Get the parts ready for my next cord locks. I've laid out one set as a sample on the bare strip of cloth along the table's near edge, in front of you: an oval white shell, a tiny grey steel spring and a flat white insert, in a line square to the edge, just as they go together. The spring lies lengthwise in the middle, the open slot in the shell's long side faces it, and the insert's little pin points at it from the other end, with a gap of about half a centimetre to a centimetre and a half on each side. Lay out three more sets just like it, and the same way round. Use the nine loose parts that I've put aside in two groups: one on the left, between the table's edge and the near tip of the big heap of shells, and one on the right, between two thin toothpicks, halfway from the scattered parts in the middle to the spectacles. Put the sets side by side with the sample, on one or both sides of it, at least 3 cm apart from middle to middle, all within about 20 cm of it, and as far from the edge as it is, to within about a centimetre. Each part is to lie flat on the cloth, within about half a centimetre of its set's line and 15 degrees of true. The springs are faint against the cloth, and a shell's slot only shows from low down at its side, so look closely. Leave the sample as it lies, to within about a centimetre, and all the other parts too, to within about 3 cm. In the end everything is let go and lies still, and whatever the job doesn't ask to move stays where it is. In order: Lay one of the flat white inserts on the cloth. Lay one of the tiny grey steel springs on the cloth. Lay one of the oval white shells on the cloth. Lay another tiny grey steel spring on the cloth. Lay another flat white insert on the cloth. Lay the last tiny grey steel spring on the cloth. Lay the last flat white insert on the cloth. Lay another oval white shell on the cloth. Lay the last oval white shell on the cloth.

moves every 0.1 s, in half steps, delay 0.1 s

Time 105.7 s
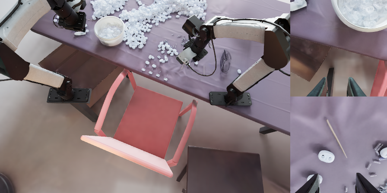C568 R556692379490599511437486576039 L425655390507596528599498484022

R551538499487526492500
R534544486485522492500
R522536483487516492500
R520522485491512495500
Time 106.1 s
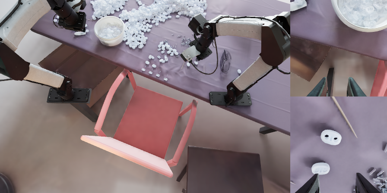C568 R562696381494600507445491583039 L425655390507596528599498484022

R518512488494510497500
R515510490496508497500
R515510490496508497500
R515510490496508497500
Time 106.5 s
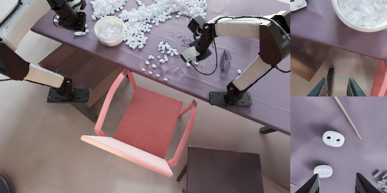C568 R563697380495600506446492584039 L425655390507596528599498484022

R513508492496506497500
R509504495
R504502497
R503500496
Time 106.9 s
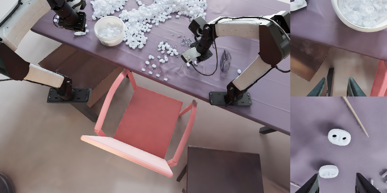C568 R564698379496600505449494586039 L425655390507596528599498484022

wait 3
R504506499498500498500
R508514497494500497500
R509520495493500495500
R509526491489498492500
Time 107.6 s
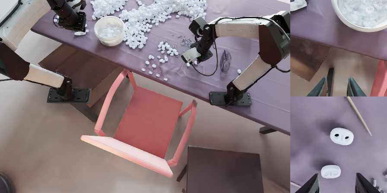C568 R565699379497600504450495586039 L425655390507596528599498484022

R505522491491498495500
R505516495493498495500
R503510496
R500508498
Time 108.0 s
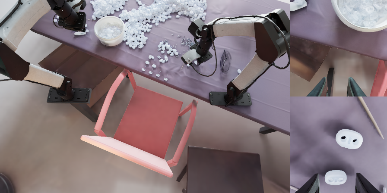C568 R566701378499600500450499587039 L425655390507596528599498484022

R500504500
R500504500
R500504500
R500504500
hold
